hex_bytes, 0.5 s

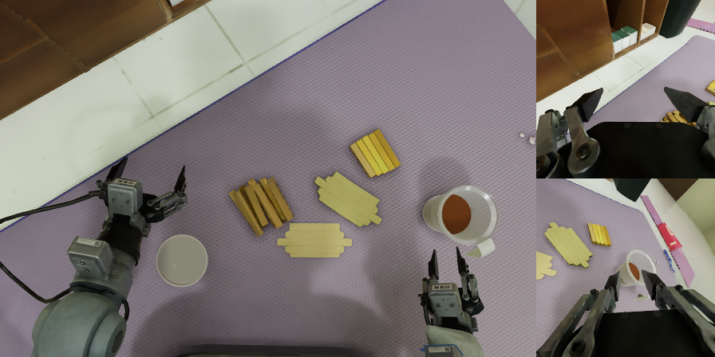R 337 704 -91, 24 61 76, 81 -55 19, 39. L -196 649 76, 12 58 80, 99 0 -15, 101. Camera 879, 0 100 7, 100 0 0

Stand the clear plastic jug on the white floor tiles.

7887BDA367F08107DAA0B800800800800800800000
